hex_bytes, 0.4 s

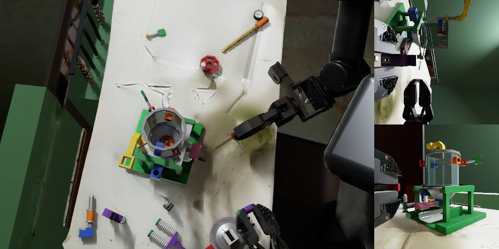R 132 1004 284, -90 2 -44, 2 100 1, 11. L 153 1003 82, -47 -1 88, 88 -1 47, 20. Camera 1105, 0 96 30, 100 0 0

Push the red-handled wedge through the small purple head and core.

800800800800800800FFF7DD7F67FA71E807803EED
